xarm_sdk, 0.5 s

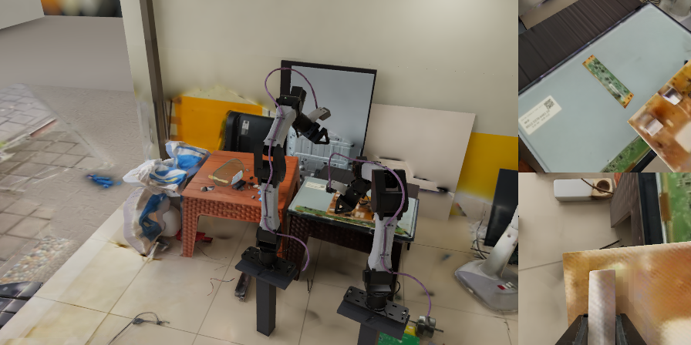R 266 49 113, 1 50 -86, 100 6 5, 13. L 358 186 351, 63 -39 -67, -53 -84 -1, 88. Camera -1042 -399 1039, 74 45 -49, 52 -85 0
right.set_servo_cartesian([266.3, 49.1, 113.3, 176.7, -30.1, 95.2])
right.set_gripper_position(121)
left.set_servo_cartesian([358.1, 185.6, 350.6, -179.3, -48.1, -32.9])
left.set_gripper_position(838)

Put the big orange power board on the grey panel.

right.set_servo_cartesian([393.9, 25.9, 124.6, 180.2, -30.9, 99.1])
right.set_gripper_position(0)
left.set_servo_cartesian([358.0, 185.6, 350.4, -179.3, -48.1, -32.9])
left.set_gripper_position(850)
